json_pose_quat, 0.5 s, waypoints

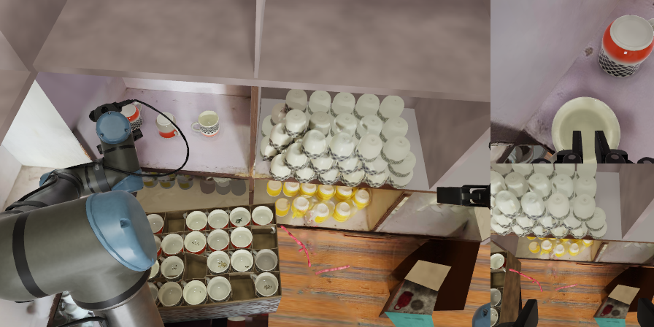R 372 -372 431, 48 -1 -88, -1 -100 1, 88. L 709 411 87, 44 26 -86, 50 -87 -1, 15. Camera 79 26 1027, 51 0 -86, 0 -100 0
{"right": {"position": [0.372, -0.372, 0.431], "rotation": [0.006, 0.969, -0.005, 0.246], "gripper": 0.088}, "left": {"position": [0.709, 0.411, 0.087], "rotation": [0.071, -0.932, -0.247, -0.257], "gripper": 0.015}}

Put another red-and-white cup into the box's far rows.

{"left": {"position": [0.725, 0.422, 0.054], "rotation": [0.063, -0.940, -0.249, -0.225]}}
